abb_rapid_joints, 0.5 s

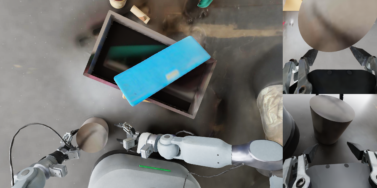R joints -13 78 -97 87 27 -5 5, 149 217 107, -9 76 -65, 91 33 26, 87. L joints -44 31 144 -97 9 -16 8, 88 389 103, 38 -35 -86, -91 -33 -26, 88. Camera 390 285 1029, -2 -16 -99, 23 -96 15
T_ROB_R: MoveAbsJ [-12.5,78.1,-96.6,87.1,27.0,-5.3,5.3], vmax, fine, tool0;
T_ROB_R: g_MoveTo 86.9;
T_ROB_L: MoveAbsJ [-44.0,30.5,143.5,-96.6,8.5,-16.3,7.7], vmax, fine, tool0;
T_ROB_L: g_MoveTo 88.1;

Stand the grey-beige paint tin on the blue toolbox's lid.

T_ROB_R: MoveAbsJ [-15.7,79.2,-93.1,85.9,24.7,-7.5,3.5], vmax, fine, tool0;
T_ROB_R: g_MoveTo 87.9;
T_ROB_L: MoveAbsJ [-46.5,31.3,146.0,-100.5,8.8,-12.7,8.5], vmax, fine, tool0;
T_ROB_L: g_MoveTo 87.5;
